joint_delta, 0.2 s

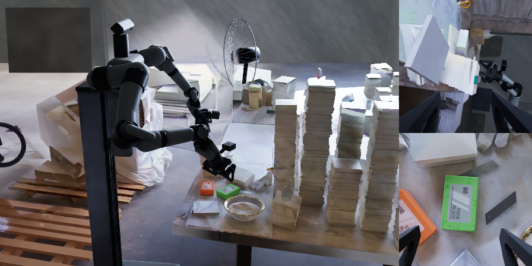R joints -10 54 -32 -125 22 54 -22, 417 -123 102, 30 41 -86, 80 -60 0, 81. L joints -14 86 -48 -80 107 39 -68, 313 368 142, 54 -80 -27, 15 -22 96, 54. Camera 504 -1749 881, -11 93 -34, 99 11 0

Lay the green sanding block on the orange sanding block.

R499497499504497502499501 L500500500500500500500501
